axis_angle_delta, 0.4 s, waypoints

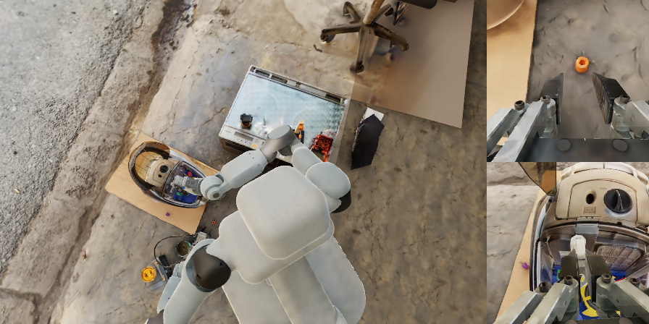R 391 263 265, 50 51 -70, 72 -69 0, 8. L 143 244 56, 46 -54 -70, -76 -65 0, 30. Camera 23 89 1531, 23 -13 -96, -49 -87 0

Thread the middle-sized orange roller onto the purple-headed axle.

right position: 0.0 0.0 0.0; rotation: 0.54 -0.84 0.03 0.7; gripper: 0.0
left position: 0.3 -1.3 -0.6; rotation: -0.15 -0.31 -0.94 2.4; gripper: 3.1
